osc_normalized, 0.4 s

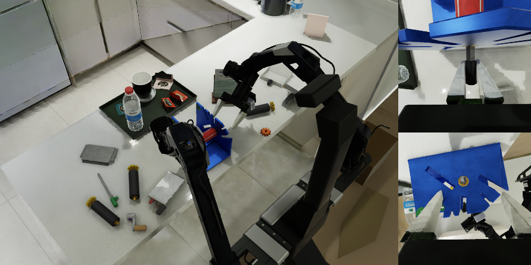R 405 -83 109, -7 74 -67, -99 5 16, 98. L 426 110 71, 23 -51 -83, -95 6 -30, 17. Camera -235 649 1148, 48 -45 -75, -69 -73 0

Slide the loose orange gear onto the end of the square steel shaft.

[0.000, 0.000, 0.000, 0.000, 0.000, 0.000, -1.00, -0.001, -0.059, -0.001, 0.000, 0.000, 0.000, 0.94]
